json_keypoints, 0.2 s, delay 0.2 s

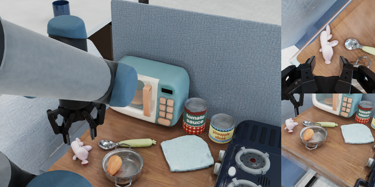R 261 157 78, 0 1 -100, 72 -70 0, 52. Camera -264 -266 647, 75 36 -56, 44 -90 0
{"arm": {"points": [260.7, 156.0, 198.3, 234.8, 181.7, 78.4, 286.6, 131.7, 78.1]}}

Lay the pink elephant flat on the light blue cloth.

{"arm": {"points": [261.5, 157.4, 164.6, 234.4, 181.9, 44.8, 287.3, 133.3, 44.4]}}
